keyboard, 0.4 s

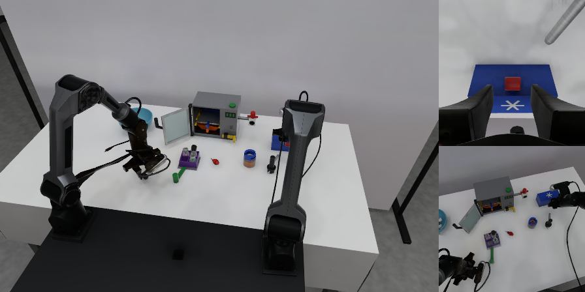R 273 799 962, 7 88 47, -99 0 15, 41. L -279 855 842, -1 100 2, 75 0 66, 38. Camera 888, 0 65 76, 100 0 0

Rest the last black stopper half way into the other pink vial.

L> a1 f9
